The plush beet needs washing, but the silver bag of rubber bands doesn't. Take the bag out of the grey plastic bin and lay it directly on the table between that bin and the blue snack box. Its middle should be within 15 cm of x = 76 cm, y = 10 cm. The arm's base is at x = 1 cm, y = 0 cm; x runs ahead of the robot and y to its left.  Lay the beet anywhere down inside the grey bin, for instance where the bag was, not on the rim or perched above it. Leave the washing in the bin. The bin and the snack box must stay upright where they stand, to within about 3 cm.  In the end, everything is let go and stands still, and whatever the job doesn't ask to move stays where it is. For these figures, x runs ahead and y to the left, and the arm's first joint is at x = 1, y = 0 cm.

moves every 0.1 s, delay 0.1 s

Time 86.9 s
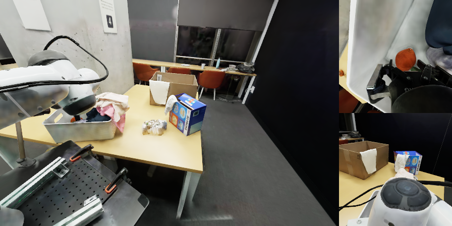C531 R336647451481597516561524424087e417541355

R515428491500500495500
R516426491500499495500
R517427491500499495500
R518428492500499495500
R518430493499500495500
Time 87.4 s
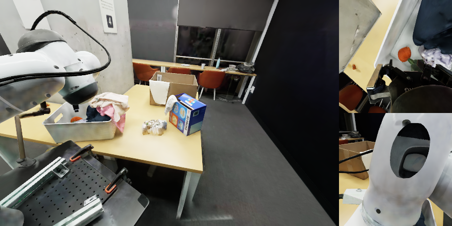C531 R340622451481597517560525424087e424528350

R518431494499500495500
R513451495500500495500
R509471495500500495500
R504489495500500496500
R501497495499500496500
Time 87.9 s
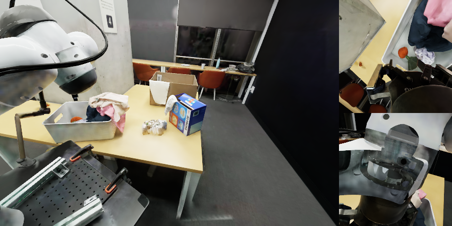C531 R345603451482597517561524425087e427518345

R501498497499500497500
R502498498500500497500
R502497500
R502497500
R502497501
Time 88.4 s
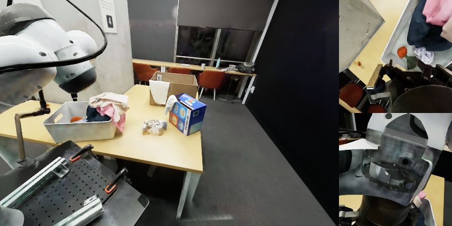C531 R345603450483597516562523425087e426517345

R501498501
hold
hold
R498502501
R498502501
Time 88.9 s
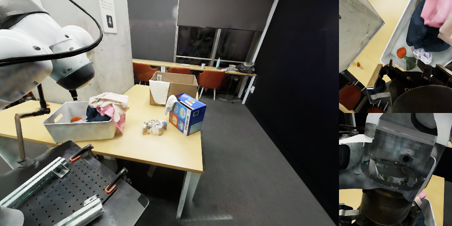C531 R346602449485598516562522425087e425515344

R499501501
hold
R498500501
R498500501
R498500501
R498500501
R498500501
R498500501
R498500501
R498500501
R498500501
R498500501
hold
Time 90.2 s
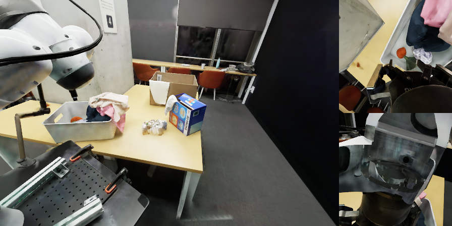C531 R346602449485598516562522425087e425515344

hold
hold
hold
hold
hold
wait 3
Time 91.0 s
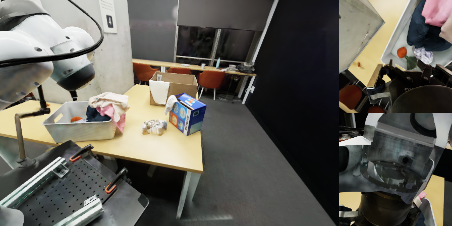C531 R345602450484597516562522425087e425515345

done
